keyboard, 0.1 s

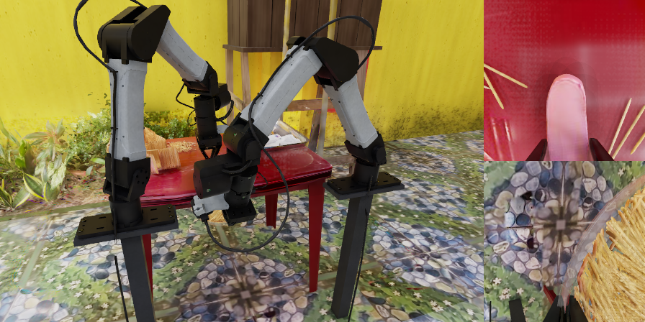R -26 431 609, -16 93 33, -32 -37 87, 3. L -95 358 828, 5 100 6, 26 5 -96, 22. Camera 395, 0 40 92, 100 0 0

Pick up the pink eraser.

R> d1 x3 L> f4 s1 x7
